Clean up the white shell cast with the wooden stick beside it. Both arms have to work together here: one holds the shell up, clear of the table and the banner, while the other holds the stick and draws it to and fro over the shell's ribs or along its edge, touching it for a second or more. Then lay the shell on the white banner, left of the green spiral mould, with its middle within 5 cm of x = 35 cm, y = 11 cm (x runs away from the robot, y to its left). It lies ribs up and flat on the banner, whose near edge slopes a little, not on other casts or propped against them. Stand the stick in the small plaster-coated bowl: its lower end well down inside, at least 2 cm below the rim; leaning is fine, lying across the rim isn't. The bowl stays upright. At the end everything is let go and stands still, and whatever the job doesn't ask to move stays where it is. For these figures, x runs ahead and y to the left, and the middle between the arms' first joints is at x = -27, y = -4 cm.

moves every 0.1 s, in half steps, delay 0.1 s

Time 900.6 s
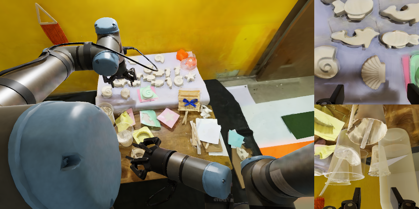C558 R474645291423553536458500409045 L457658374500600500600500510087

hold
hold
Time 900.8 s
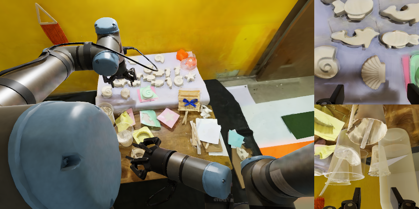C558 R474645291423553536458500409045 L457658374500600500600500510087

done
